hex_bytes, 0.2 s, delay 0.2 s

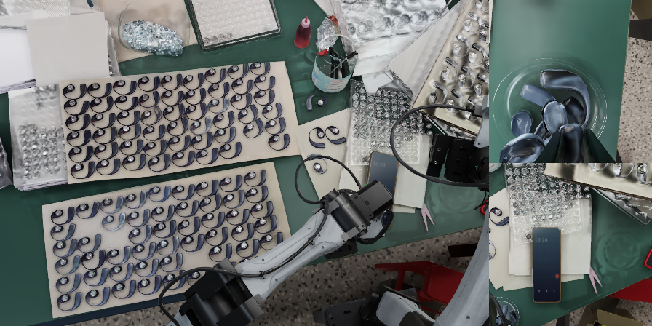R 370 740 252, 9 88 46, 98 0 -18, 98. L 186 991 157, 9 100 2, 21 0 -98, 13. Camera 1049, 0 95 31, 100 0 0

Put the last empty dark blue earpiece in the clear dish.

8008008008008008000007F78048737F17EF7E9FFF
